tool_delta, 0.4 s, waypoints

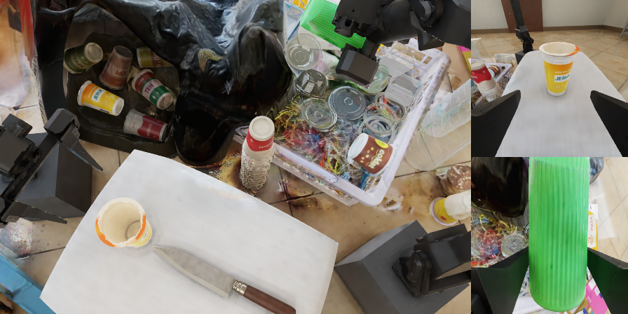R 227 522 445, -17 83 53, 38 -44 81, 65. L -226 515 139, 85 31 -43, -46 1 -89, 86. Camera 860, 2 93 36, 100 -2 0

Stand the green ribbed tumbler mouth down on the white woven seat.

R579404428514552511497 L500500500500500500500
